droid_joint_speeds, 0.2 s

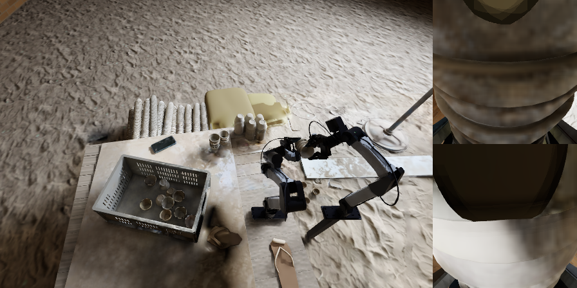R joints 29 84 93 -69 -77 68, 166 68 385, -37 91 -19, -50 -37 -79, 69. L joints 8 66 28 83 78 12, 245 81 333, 30 -94 15, -51 -29 -81, 69. Camera -426 542 1255, 59 -2 -81, -2 -100 2

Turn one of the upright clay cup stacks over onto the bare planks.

[-0.01, -0.02, -0.07, 0.07, 0.04, -0.73, 0.33, 0.07, 0.08, 0.24, -0.03, 0.04, 0.62, 0.32]
